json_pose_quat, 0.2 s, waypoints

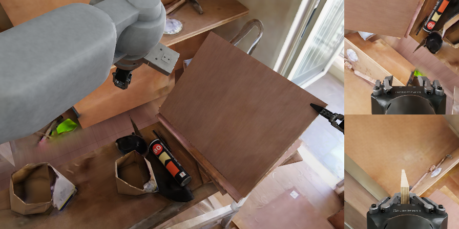R 495 -378 302, 85 53 -5, 34 -61 -71, 17. L 577 134 404, 53 10 -84, -75 52 -41, 60. Camera 88 78 869, 60 -7 -80, -11 -99 0
{"right": {"position": [0.495, -0.378, 0.302], "rotation": [0.432, -0.720, 0.083, -0.537], "gripper": 0.017}, "left": {"position": [0.577, 0.134, 0.404], "rotation": [0.265, -0.483, 0.829, -0.093], "gripper": 0.060}}

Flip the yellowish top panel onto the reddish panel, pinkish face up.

{"right": {"position": [0.493, -0.386, 0.271], "rotation": [0.459, -0.717, 0.120, -0.511], "gripper": 0.000}, "left": {"gripper": 0.061}}
